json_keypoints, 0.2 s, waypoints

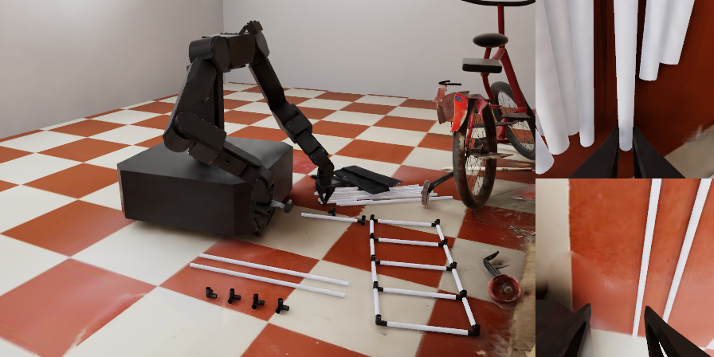R 385 -375 147, -3 6 -100, -2 -100 -6, 52. L 463 215 17, -1 -1 -100, 53 -85 0, 12. Base. Camera 916 -1806 878, -32 88 -34, 94 34 0
{"right": {"points": [388.1, -382.0, 266.8, 385.5, -339.3, 149.1, 384.0, -410.7, 145.0]}, "left": {"points": [464.2, 216.0, 136.8, 471.4, 201.6, 16.8, 454.6, 228.6, 16.8]}, "base": [0.0, 0.0, 0.000]}

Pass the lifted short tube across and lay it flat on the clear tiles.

{"right": {"points": [415.6, -362.0, 298.9, 417.3, -306.9, 186.4, 416.8, -378.2, 174.7]}, "left": {"points": [466.1, 213.7, 156.8, 471.8, 206.8, 36.8, 461.7, 224.0, 36.9]}}
